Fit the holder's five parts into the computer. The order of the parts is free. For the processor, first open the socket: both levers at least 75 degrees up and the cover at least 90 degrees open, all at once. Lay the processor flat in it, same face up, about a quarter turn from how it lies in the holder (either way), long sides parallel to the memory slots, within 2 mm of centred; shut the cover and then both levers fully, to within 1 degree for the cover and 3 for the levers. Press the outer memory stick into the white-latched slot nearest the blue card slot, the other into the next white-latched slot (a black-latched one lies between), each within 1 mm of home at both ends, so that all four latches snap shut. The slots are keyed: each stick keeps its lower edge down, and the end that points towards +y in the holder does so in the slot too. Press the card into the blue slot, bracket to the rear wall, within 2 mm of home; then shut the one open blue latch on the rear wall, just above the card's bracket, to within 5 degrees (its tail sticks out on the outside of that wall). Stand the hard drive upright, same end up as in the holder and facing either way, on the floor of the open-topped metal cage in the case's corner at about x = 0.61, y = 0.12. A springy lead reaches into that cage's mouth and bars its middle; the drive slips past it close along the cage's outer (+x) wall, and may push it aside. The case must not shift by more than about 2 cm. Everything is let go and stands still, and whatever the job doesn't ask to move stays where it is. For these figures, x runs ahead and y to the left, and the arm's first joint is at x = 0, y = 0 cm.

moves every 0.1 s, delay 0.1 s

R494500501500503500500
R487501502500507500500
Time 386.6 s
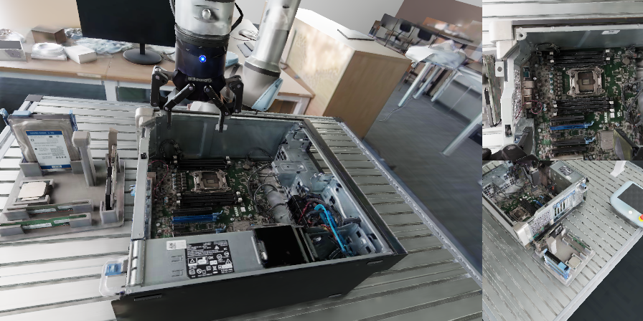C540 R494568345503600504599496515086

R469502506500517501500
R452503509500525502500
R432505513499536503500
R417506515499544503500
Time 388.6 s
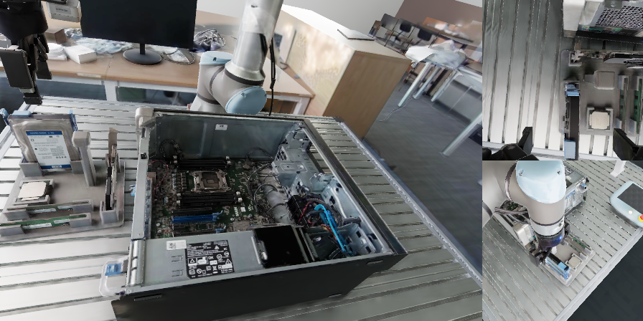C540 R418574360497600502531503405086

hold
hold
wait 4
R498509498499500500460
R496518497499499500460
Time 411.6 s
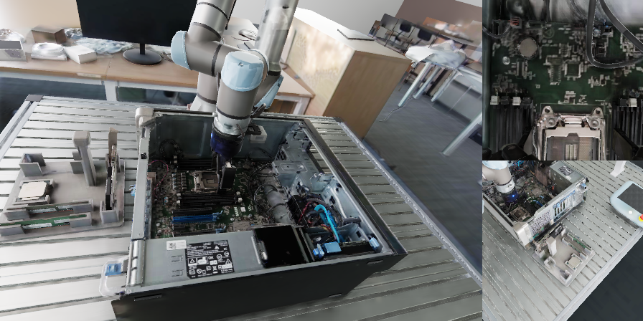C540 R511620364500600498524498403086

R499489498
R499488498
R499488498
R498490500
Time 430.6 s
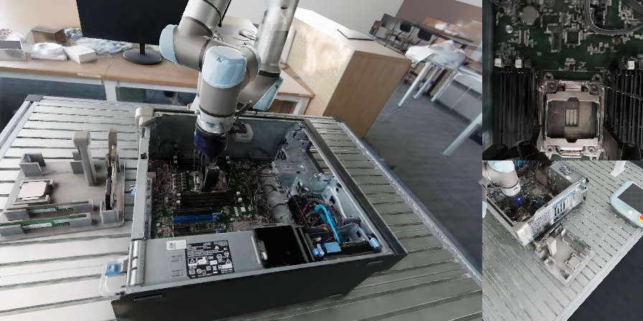C540 R502619362500600500523500403060

R500500500500500500485
R500500500500500500485
R500499500500500500485
R500497500
R500493500
R501489501
R502485501
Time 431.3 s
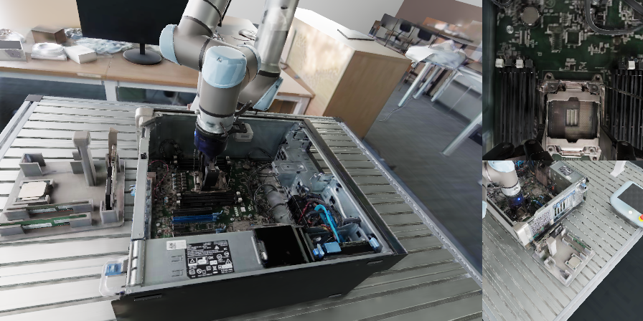C540 R502618362500600500523500403060

R503484501
R505483501
R506483502
R507483502
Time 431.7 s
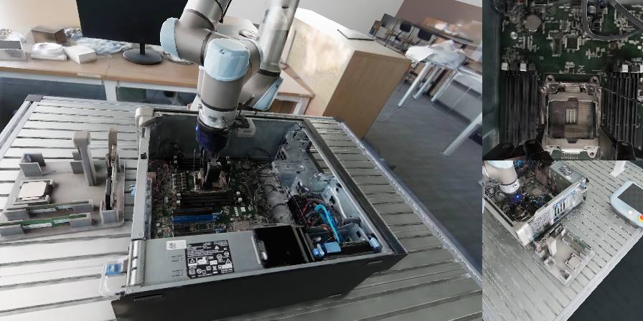C540 R503614362500600500523500403060

R508484502
R508487502
R507489502
R505492501
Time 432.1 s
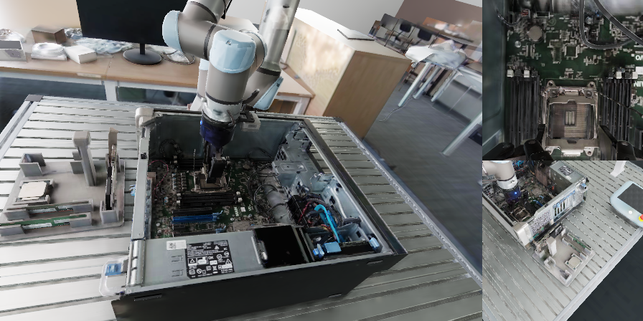C540 R505611362500600500523500403060

R503495501
R502497501
hold
hold
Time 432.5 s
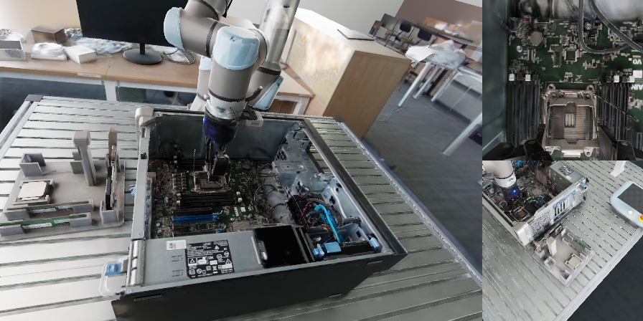C540 R506609363500600500523500403060

hold
hold
R500500500500500500514
R500500500500500500508
R500500500500500500508
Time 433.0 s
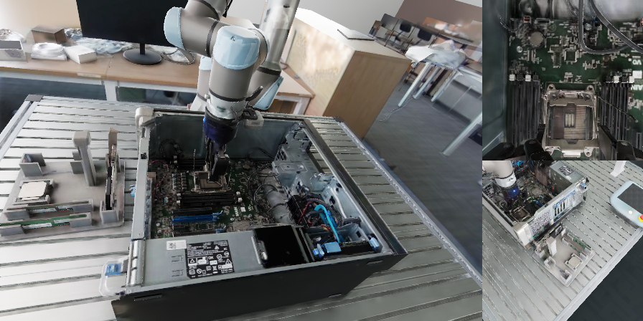C540 R506609363500600500523500403060

R500500500500500500508
R495500499
R490500498
R483500496
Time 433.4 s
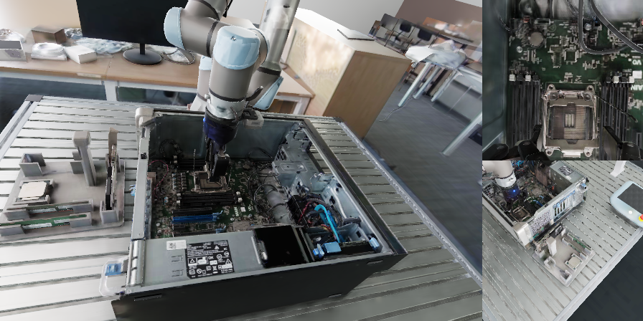C540 R505609363500600500523500403067

R477500494
R476500494
R476500494
R482500496500500500460
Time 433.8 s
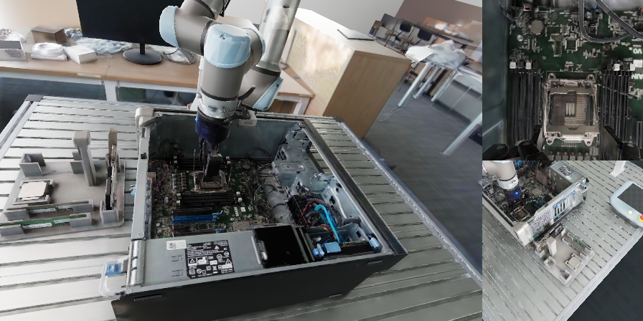C540 R501609362500600500523500403067

R488499497500500500460
R493500498500500500460
R496500499
R498500499500500500460
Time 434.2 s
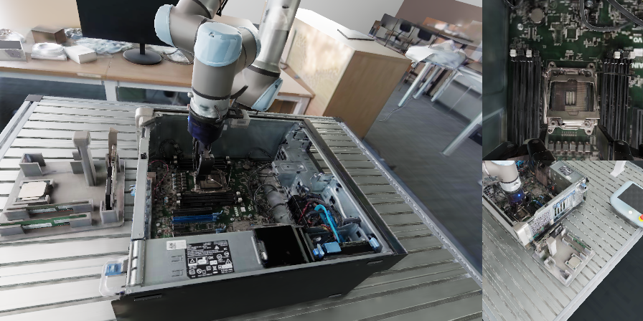C540 R498609361500600500523500403041

R498500500500500500469
R499500500500500500482
R499500500500500500482
R504495501500500500493
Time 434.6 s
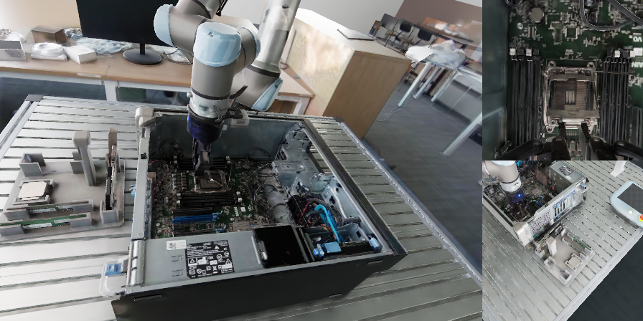C540 R498609360500600500523500403011

R509491505
R516485505
R522481505
R527481507
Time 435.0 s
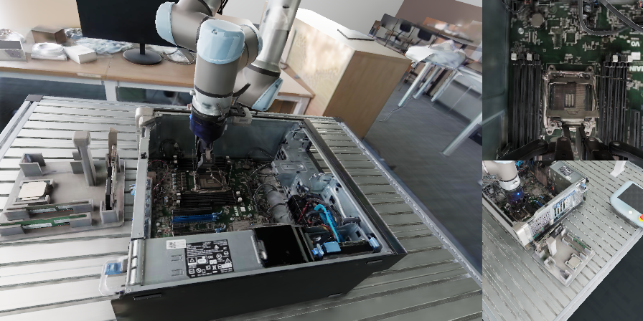C540 R499607361500600500523500403010

R531482508
R534485509
R535488509
R534493508
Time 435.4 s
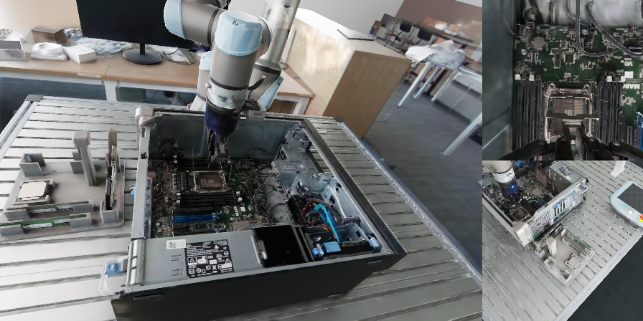C540 R507603363500600500523500403010

R532496508
R524498506
R516499504
R509500503
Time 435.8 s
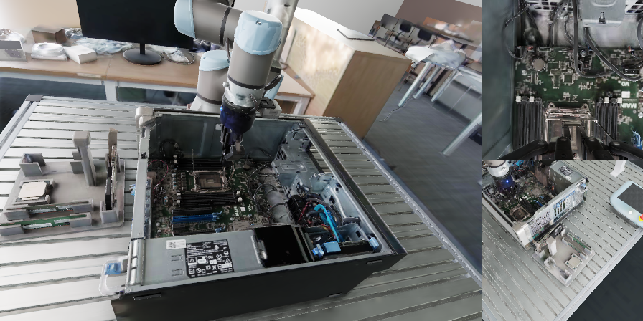C540 R514602365500600500523500403010

R504500501
R502500501
hold
hold
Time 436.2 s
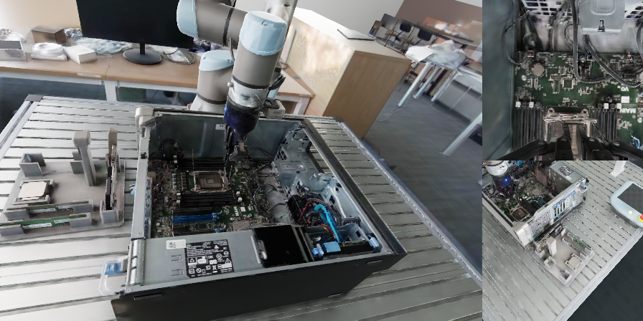C540 R516602365500600500523500403010

hold
R500492501
R500483501
R500459500500505500500
R500437499500510500500
R497424499500518500500
R495418499500525500500
